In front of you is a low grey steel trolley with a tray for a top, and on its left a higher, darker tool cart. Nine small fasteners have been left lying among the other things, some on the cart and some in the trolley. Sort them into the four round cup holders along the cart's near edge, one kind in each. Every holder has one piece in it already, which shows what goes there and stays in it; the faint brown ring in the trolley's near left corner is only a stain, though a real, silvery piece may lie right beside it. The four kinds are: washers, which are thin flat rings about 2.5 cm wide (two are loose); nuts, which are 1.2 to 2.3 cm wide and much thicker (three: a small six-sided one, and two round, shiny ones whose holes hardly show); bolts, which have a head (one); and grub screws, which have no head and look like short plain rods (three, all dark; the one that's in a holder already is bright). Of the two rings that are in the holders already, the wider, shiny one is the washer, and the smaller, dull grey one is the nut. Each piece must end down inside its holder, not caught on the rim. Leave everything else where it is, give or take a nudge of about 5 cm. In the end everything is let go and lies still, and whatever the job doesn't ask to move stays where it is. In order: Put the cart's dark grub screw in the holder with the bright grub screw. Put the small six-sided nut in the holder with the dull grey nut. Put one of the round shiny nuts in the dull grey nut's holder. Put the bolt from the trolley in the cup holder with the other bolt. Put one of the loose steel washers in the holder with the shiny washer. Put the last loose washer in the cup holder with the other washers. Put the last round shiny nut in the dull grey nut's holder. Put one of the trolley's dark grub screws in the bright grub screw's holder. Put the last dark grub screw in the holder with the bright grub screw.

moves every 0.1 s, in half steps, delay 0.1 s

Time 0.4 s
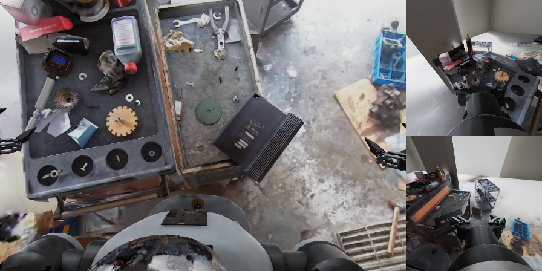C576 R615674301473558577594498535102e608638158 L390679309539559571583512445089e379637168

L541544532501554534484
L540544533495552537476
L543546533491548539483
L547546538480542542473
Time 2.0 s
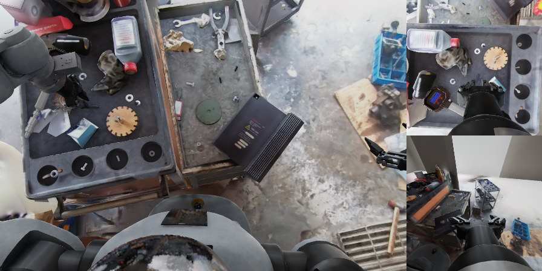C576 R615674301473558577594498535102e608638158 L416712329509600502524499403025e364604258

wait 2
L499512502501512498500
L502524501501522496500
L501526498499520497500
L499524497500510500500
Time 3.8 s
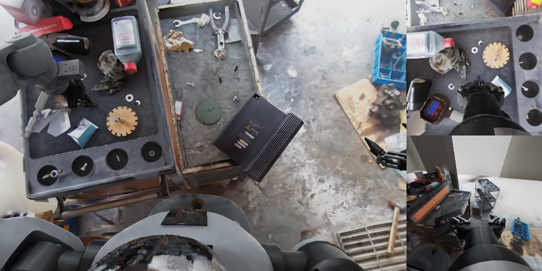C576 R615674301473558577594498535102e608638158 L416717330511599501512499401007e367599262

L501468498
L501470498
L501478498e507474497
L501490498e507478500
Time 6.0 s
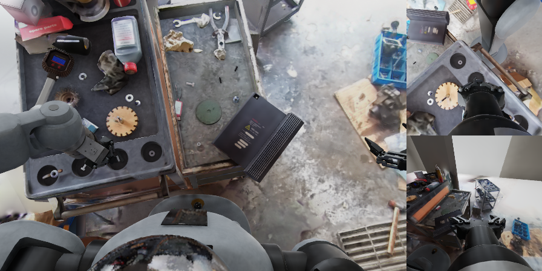C576 R615674301473558577594498535102e608638158 L439719284516598490448500414000e362599250

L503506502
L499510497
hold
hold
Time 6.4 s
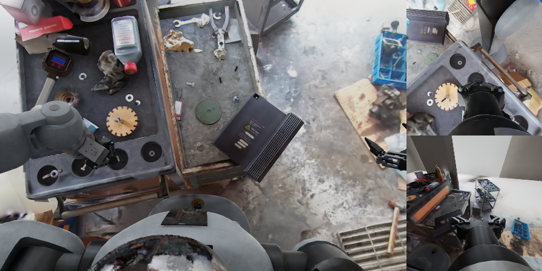C576 R615674301473558577594498535102e608638158 L439719284516598490448500415000e362599250

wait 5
L500474500
L500450500
L507424519501512498514
L511410534501524498509
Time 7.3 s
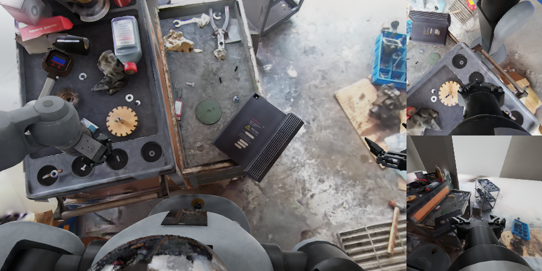C576 R615674301473558577594498535102e608638158 L440711285516598489446499416001e364596250

L516424582504538501514
L522446612502546501507
L526472632502552501514
L528488637502554501510
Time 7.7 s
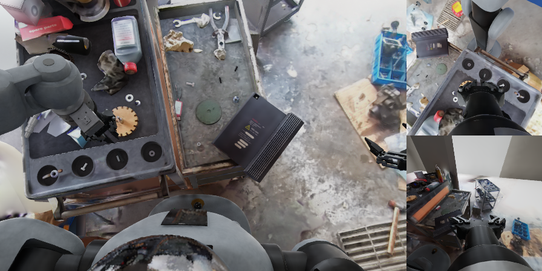C576 R615674301473558577594498535102e608638158 L444699300513598485424500435015e372585260

L529508636502550501514
L528518637502548501510e579518606
L522540610502536501506e562538588
L515558586502526501500
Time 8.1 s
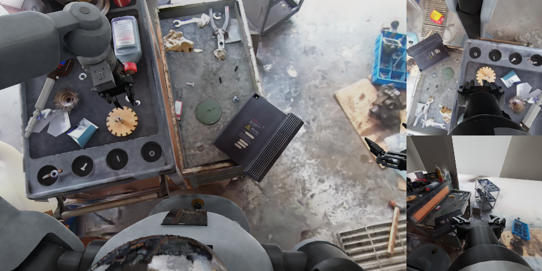C576 R615674301473558577594498535102e608638158 L450701325506598482406500467029e388583282

L508556543500514500500
L501544520
L497522505
L497508501
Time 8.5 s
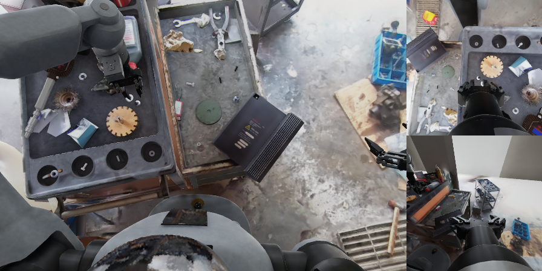C576 R615674301473558577594498535102e608638158 L452711334505598482403500475030e394589291

hold
hold
L499512497
L501522496
L501526491
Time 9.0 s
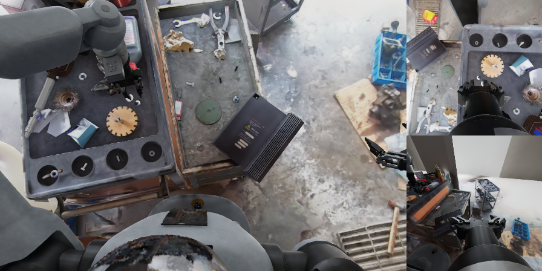C576 R615674301473558577594498535102e608638158 L452713334505598483403500475030e395590291

L501524491
L500524493
L497520493
L499516494
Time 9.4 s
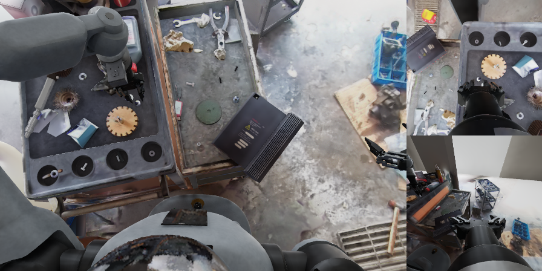C576 R615674301473558577594498535102e608638158 L452717333505598483403500475030e395592292

L499512497
L499508497499502502478e494514501
L498504499499502502478e493514500
L500500500500500500484
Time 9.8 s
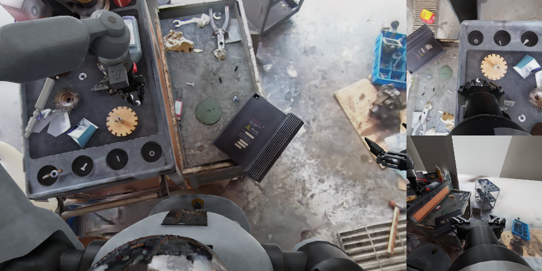C576 R615674301473558577594498535102e608638158 L452719333504598482403499476017e395594293

L497498501500500500492
L497492501500500500492
L498488499500500500492
L500478500
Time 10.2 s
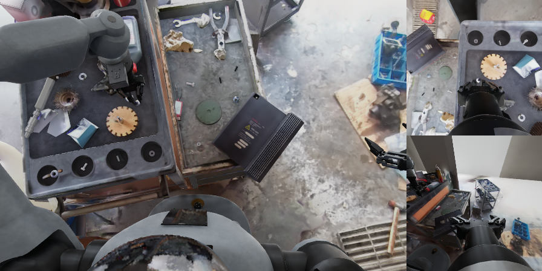C576 R615674301473558577594498535102e608638158 L452719333504598482403499476017e394594293

L501470498
L503468499
L501468498
L501478498
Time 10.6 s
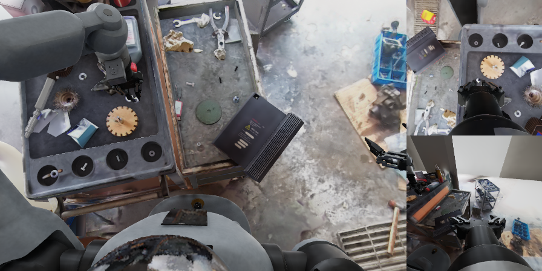C576 R615674301473558577594498535102e608638158 L452713333504598482403499476017e394592291

L500488500e490504493
L499496497e491508496
hold
hold
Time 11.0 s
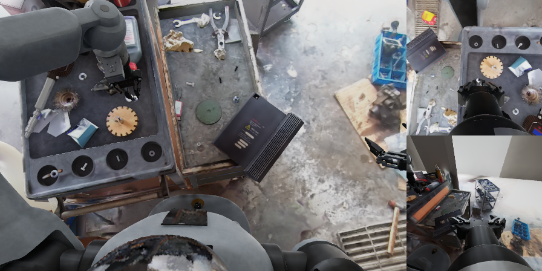C576 R615674301473558577594498535102e608638158 L452711333504598482403500476017e392591290

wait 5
L505482484
L511466469
L530464429
L540474395
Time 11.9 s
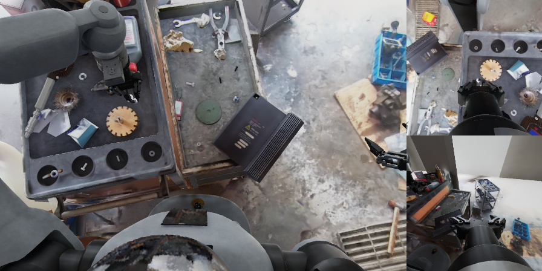C576 R615674301473558577594498535102e608638158 L453707328504598483403499475017e391590288

L547488366
L548498364
L547516369
L543528375e501514510
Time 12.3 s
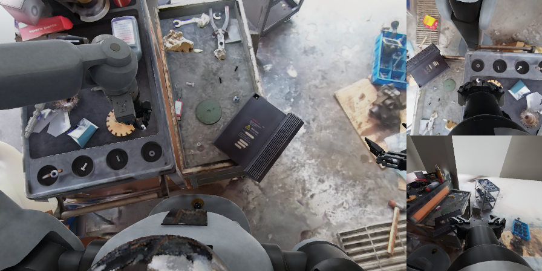C576 R615674301473558577594498535102e608638158 L462706305504598483403499474017e388587284

L528552413e508530524
L517572449
L503566481
L499550490
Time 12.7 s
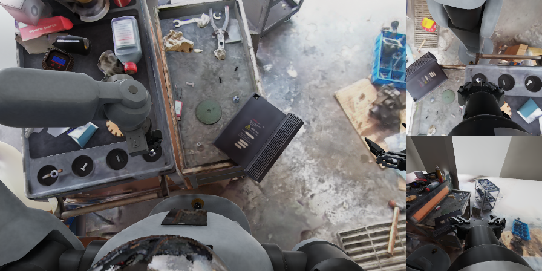C576 R615674301473558577594498535102e608638158 L467716291504598483403500476017e390592288

L500526500500500500514
L499510502500500500508
L501502503500500500506
hold
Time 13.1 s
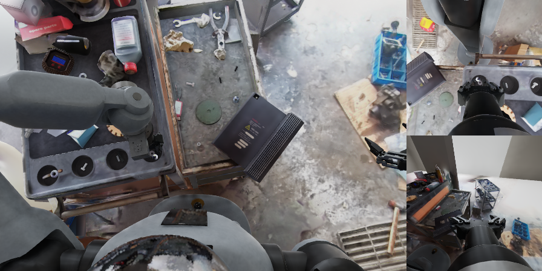C576 R615674301473558577594498535102e608638158 L467721290504598482403500476024e391594291

hold
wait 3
L500474500
L500446500
L527424520503494499500
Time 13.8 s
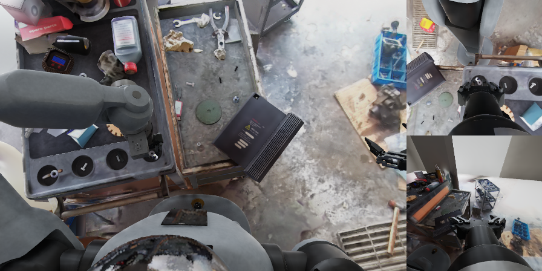C576 R615674301473558577594498535102e608638158 L467718290504598481403499476024e392593290

L551418531503488499500
L586444558503482499500
L608472575503476499500
L605522573503472499500
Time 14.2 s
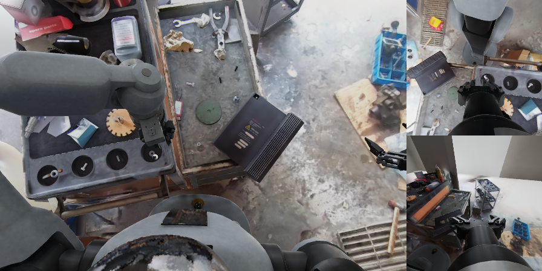C576 R615674301473558577594498535102e608638158 L479706296506598482406499466024e398588292

L594558568503470499500
L564598544500470500500
L548620536500468500500e548594548
L524636518499470502500e533606538
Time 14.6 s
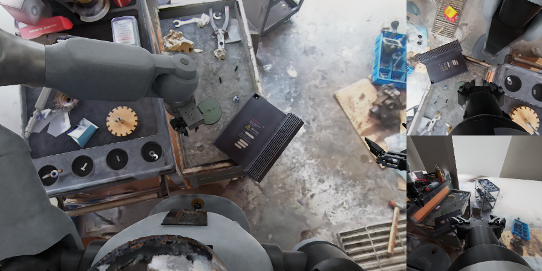C576 R615674301473558577594498535102e608638158 L497723308510598485417500445024e415599305

L520638513500472500500
L509626508500478500500
L501618506499482502500
L498586506499490502500
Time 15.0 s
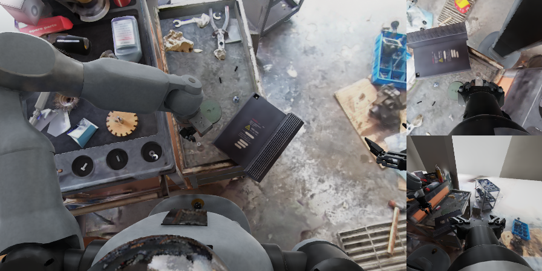C576 R615674301473558577594498535102e608638158 L500746309512598486426500433024e420616310

L499560504
L500526507e517502504
L499508502e512490503
L498498506
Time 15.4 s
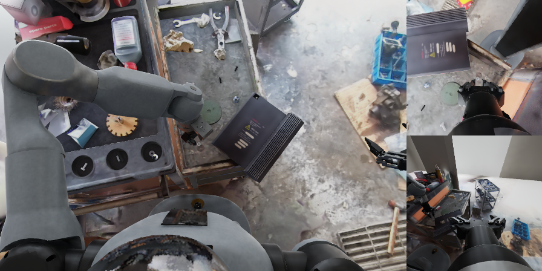C576 R615674301473558577594498535102e608638158 L500756309512598486428499431024e424623311

L501498503
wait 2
L502510501
L504522498
L502524497
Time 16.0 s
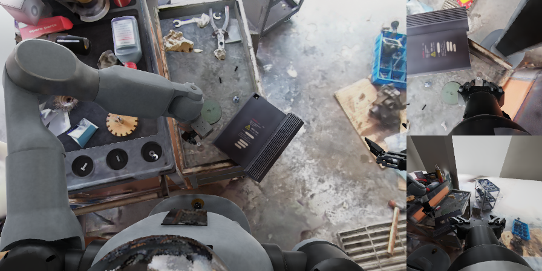C576 R615674301473558577594498535102e608638158 L501757310512598486428499431024e425622311

L501524498
L502524501e519500503
L501520498e521496504
L497512501
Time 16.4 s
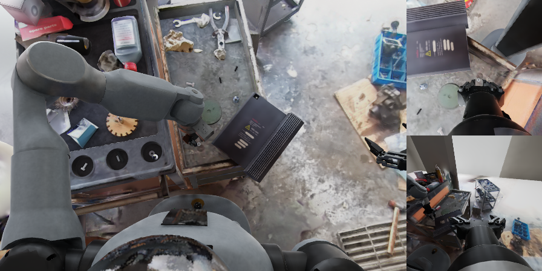C576 R615674301473558577594498535102e608638158 L501762309512598486428499431024e427625312

L498508503
L500506500500498500482
L501506498500498500482
L500502500500500500487e509492501
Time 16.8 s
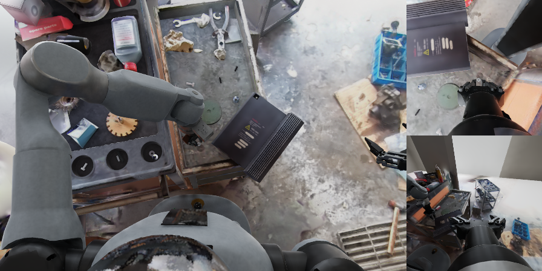C576 R615674301473558577594498535102e608638158 L501763309512598486428499430016e429625312

L500500500500500500495e511490502
L500494500500500500495
L500488500500500500495
L500476500
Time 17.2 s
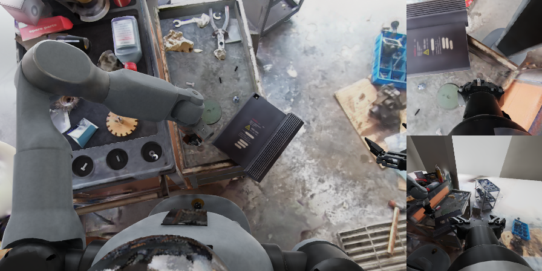C576 R615674301473558577594498535102e608638158 L501763309512598487428499430012e430623312

L500470500
L501468498
L501468498
L501476498
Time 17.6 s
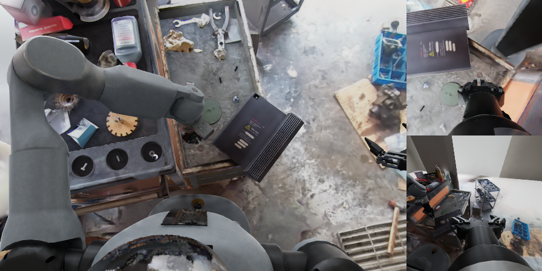C576 R615674301473558577594498535102e608638158 L501758310512598487428499430012e428620312

L501488498
L499496497
hold
hold
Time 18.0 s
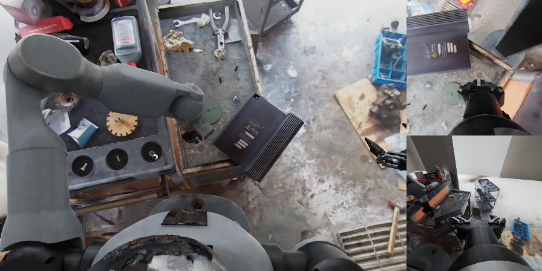C576 R615674301473558577594498535102e608638158 L501756310512598487428500430012e428618312

hold
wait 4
L499474497
L498448499
L500404500
